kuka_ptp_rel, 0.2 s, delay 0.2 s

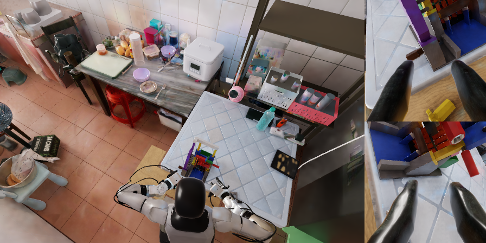R joints 15 -74 24 -42 14 6 -19, 220 -145 101, 83 39 -40, 56 -59 58, 32. L joints -54 83 -89 -40 -49 1 31, 247 65 90, 69 -56 -46, -71 -65 -27, 43. Camera -139 36 1199, 57 3 -82, 8 -100 2

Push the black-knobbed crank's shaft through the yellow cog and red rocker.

R: PTP_REL {A1 5.67, A2 -1.84, A3 -4.63, A4 -0.38, A5 8.45, A6 -0.96, A7 -1.13}
R: GRIP(32.9)
L: PTP_REL {A1 -5.92, A2 0.45, A3 0.88, A4 -0.07, A5 -2.40, A6 8.80, A7 -8.29}
L: GRIP(43.8)
